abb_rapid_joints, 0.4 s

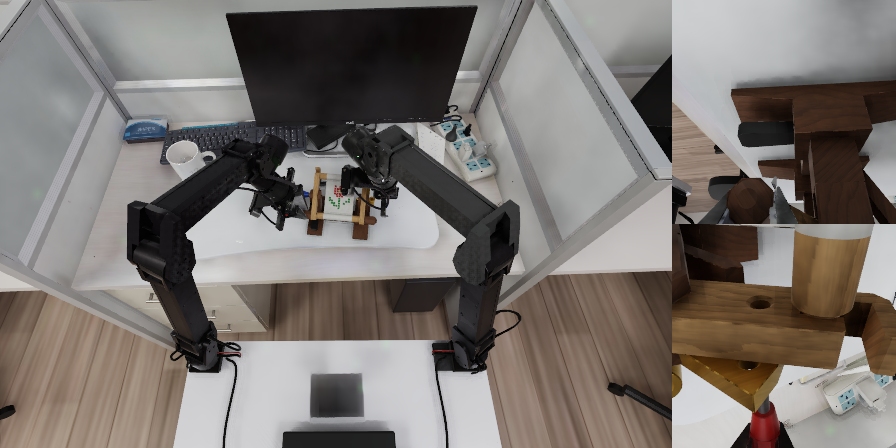R joints 35 108 102 -74 26 -49, 367 -136 126, 35 -26 -90, 92 -8 38, 12. L joints -23 104 86 -60 26 -109, 321 77 81, -5 -49 -87, 99 -11 0, 20. Camera -140 -10 833, 50 1 -87, 0 -100 -1
T_ROB_R: MoveAbsJ [35.4,108.2,102.4,-73.8,25.6,-48.9], vmax, fine, tool0;
T_ROB_R: g_MoveTo 12.2;
T_ROB_L: MoveAbsJ [-22.6,103.6,86.1,-60.3,26.1,-109.4], vmax, fine, tool0;
T_ROB_L: g_MoveTo 19.7;

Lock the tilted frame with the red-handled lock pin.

T_ROB_R: MoveAbsJ [35.1,108.7,103.3,-73.8,24.6,-49.0], vmax, fine, tool0;
T_ROB_R: g_MoveTo 0.0;
T_ROB_L: g_MoveTo 6.8;
